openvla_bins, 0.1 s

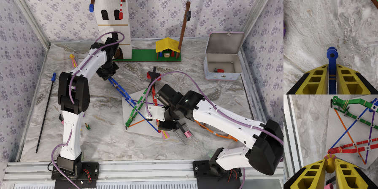R 81 123 873, -33 43 84, 10 -87 48, 14. L -178 -93 1085, -11 36 93, 74 -60 31, 10. Camera 953, -2 -49 -87

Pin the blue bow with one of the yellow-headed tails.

128 128 128 128 128 128 0 132 132 126 128 128 128 0
